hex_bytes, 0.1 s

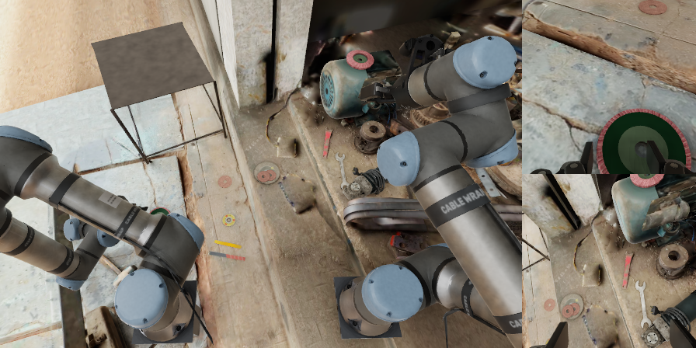R 289 578 542, -15 84 52, 98 20 -3, 87. L -463 1200 525, 51 70 50, 70 0 -71, 51. Camera 1051, 0 86 51, 100 0 0

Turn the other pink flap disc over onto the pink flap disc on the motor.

80080080080080080000F7F880784E8008008006C5
